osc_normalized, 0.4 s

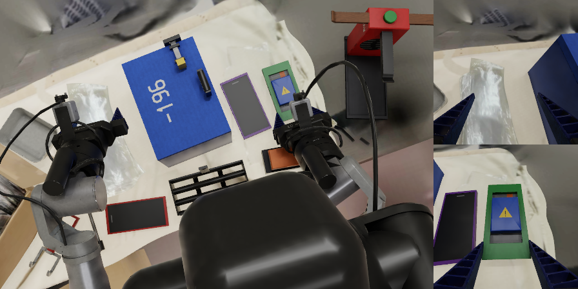R 321 -246 43, 76 -3 -65, 1 -100 6, 70. L 435 204 102, 72 -18 -67, -10 -98 16, 101. Camera 125 9 1110, 16 -5 -99, -30 -95 0

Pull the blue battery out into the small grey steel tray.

[0.268, -0.002, 0.229, -0.089, -0.082, 0.177, 0.44, -0.008, -0.077, 0.122, -0.201, 0.174, 0.049, -0.88]
